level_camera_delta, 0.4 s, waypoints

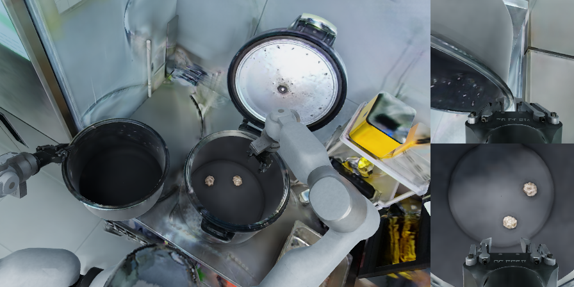R 335 959 482, 0 100 -1, -58 1 81, 54. L -344 974 512, 32 61 72, -94 12 32, 18. Camera 1196, 16 85 51, 98 -19 0

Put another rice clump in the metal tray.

R483634512500498501501 L499502499499500500482
